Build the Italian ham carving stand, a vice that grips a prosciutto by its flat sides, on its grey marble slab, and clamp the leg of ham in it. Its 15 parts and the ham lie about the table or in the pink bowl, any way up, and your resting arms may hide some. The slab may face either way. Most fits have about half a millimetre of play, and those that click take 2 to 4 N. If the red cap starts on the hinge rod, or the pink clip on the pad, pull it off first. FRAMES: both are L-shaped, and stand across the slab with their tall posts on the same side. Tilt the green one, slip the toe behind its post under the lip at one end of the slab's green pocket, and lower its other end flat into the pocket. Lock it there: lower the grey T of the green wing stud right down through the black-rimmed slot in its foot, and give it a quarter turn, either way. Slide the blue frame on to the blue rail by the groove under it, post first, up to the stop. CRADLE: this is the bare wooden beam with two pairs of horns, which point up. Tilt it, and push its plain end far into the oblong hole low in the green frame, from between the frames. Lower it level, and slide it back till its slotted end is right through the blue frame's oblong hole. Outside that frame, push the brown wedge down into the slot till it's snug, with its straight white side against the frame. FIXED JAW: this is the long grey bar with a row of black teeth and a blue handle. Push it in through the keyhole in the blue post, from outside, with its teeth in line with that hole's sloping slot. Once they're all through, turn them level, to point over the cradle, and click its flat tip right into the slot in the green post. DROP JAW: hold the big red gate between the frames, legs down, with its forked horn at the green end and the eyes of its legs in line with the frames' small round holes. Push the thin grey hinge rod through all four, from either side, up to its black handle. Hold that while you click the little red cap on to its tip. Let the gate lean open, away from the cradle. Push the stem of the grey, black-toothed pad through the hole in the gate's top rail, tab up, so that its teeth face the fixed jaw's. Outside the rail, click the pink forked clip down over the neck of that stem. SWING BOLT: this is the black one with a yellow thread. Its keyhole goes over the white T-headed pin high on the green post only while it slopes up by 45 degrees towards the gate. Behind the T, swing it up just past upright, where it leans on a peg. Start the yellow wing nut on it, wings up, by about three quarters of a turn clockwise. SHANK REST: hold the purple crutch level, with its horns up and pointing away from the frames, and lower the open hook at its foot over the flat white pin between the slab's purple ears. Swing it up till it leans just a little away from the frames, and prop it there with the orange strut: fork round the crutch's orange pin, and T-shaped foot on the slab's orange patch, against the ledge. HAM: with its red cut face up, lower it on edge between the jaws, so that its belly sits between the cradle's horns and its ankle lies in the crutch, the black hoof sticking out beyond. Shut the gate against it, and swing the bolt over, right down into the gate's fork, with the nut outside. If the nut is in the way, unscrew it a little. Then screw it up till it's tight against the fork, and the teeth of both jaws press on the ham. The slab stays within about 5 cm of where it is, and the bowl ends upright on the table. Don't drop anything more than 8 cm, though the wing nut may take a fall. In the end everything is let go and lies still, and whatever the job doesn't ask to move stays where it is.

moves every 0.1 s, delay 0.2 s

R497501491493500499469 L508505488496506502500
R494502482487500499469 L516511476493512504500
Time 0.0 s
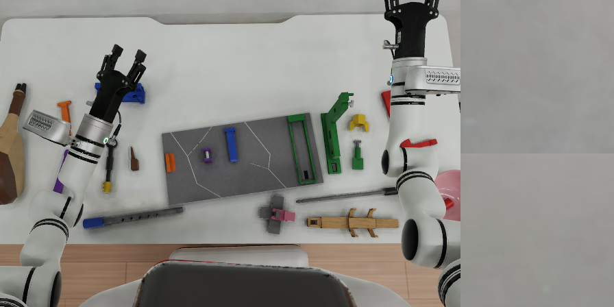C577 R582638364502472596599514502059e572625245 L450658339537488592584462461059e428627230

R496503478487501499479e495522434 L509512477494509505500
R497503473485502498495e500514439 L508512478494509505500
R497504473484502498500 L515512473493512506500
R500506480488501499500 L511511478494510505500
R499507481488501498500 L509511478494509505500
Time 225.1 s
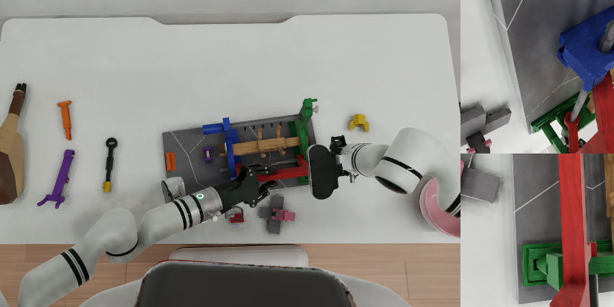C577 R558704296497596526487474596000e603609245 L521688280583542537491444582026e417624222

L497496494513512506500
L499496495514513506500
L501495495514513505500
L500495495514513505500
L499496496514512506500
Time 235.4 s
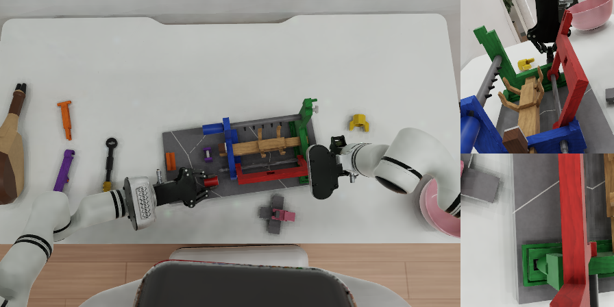C577 R558704296497596526487474596000e603609245 L489702281584546529512536407021e418625222

L500499509504499500490
L500499508504499500490
L501499507
L501499505
L501499503
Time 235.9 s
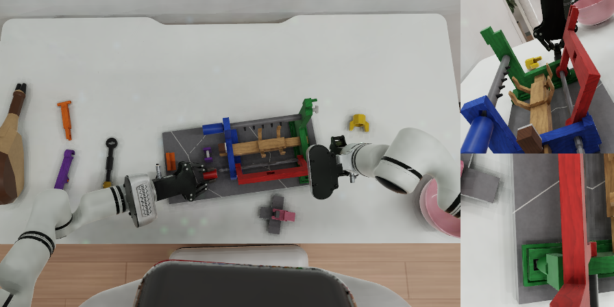C577 R558704296497596526487474596000e603609245 L488703284584545532512541410021e419625224

L501499501
L502499501
L502499501
L501499501
hold
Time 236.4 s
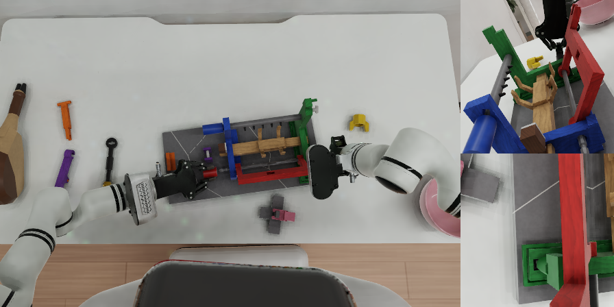C577 R558704296497596526487474596000e603609245 L488703285584545532512542410021e419625225

hold
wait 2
L503499500501500500506
L505499500
L507500500
L506501499
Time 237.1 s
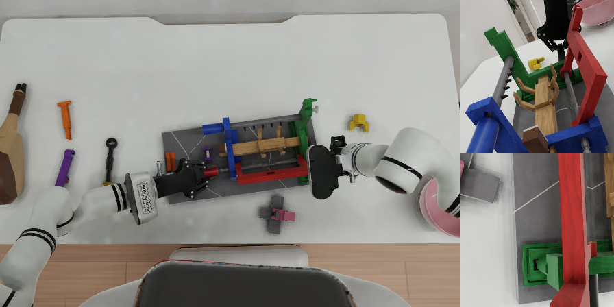C577 R558704296497596526487474596000e603609245 L489702286584544533513542410021e420625225

L507501499
L507500500
L505499500
hold
hold
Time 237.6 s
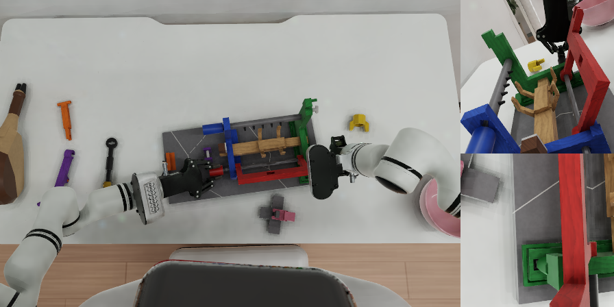C577 R558704296497596526487474596000e603609245 L492702286584544533513543410021e421626224

hold
L502500500
L504500500
L506500501
L506500501
L506500500
L506500500
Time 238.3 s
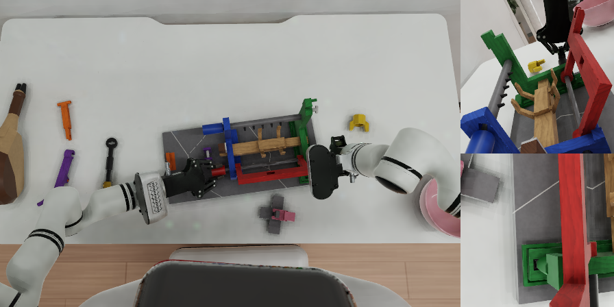C577 R558704296497596526487474596000e603609245 L493702286584544533513542410021e421626224

L506500500
L506500501
L504500500
L503499500
L503499500
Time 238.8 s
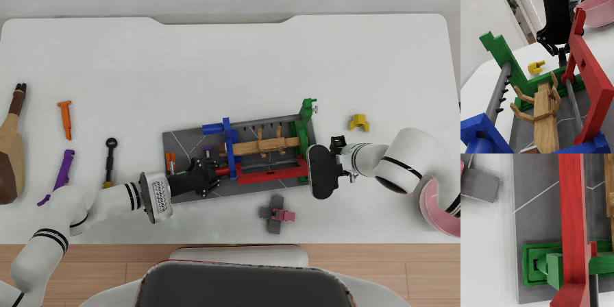C577 R558704296497596526487474596000e603609245 L496702287584544533513542410021e422626224

L502499500
L502499500
L502499500
L502499500
L502499500
L502499500
L502499500
L502499500
L502499500
L502499500
L502499500500501499514
L502499500500501499509
L501500500500500500505
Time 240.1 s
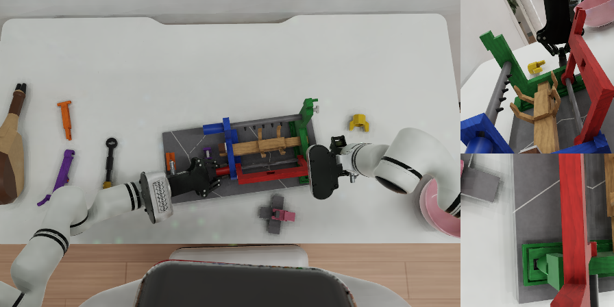C577 R558704296497596526487474596000e603609245 L496702286584544533513542410022e422626224

hold
L499502499
hold
hold
hold
